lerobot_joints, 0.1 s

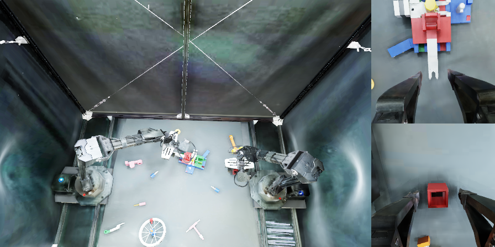R joints -43 -4 56 16 48 -142, 97 -301 17, -26 1 -96, 3 100 1, 53. L joints 29 18 9 -16 48 53, 185 40 78, -8 -32 -94, -96 28 -2, 36. Camera -202 5 1269, 43 -2 -90, 2 -100 3
{"right_j1.pos": -42.5, "right_j2.pos": -3.7, "right_j3.pos": 56.0, "right_j4.pos": 16.4, "right_j5.pos": 48.0, "right_j6.pos": -142.3, "right_grip.pos": 89, "left_j1.pos": 28.6, "left_j2.pos": 17.8, "left_j3.pos": 9.3, "left_j4.pos": -16.5, "left_j5.pos": 47.8, "left_j6.pos": 53.2, "left_grip.pos": 61}

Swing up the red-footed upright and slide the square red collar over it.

{"right_j1.pos": -42.3, "right_j2.pos": -3.7, "right_j3.pos": 56.2, "right_j4.pos": 16.3, "right_j5.pos": 47.5, "right_j6.pos": -142.0, "right_grip.pos": 19, "left_j1.pos": 28.6, "left_j2.pos": 17.8, "left_j3.pos": 9.3, "left_j4.pos": -16.5, "left_j5.pos": 47.8, "left_j6.pos": 53.2, "left_grip.pos": 62}
